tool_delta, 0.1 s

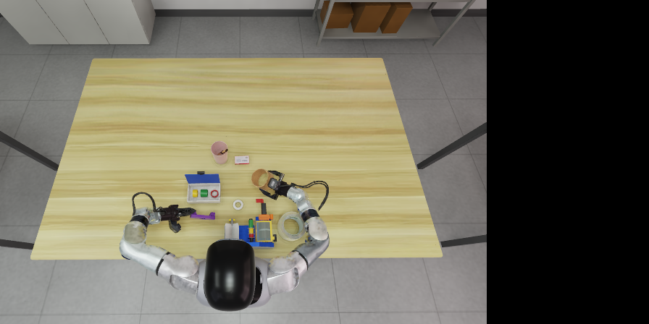R 100 1016 357, -69 48 54, -43 33 -84, 79. L -203 1012 225, 84 49 21, 51 -86 -1, 12. Camera 1101, 0 92 40, 100 0 0

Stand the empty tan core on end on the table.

R512486495513496519493 L500500500500500500493
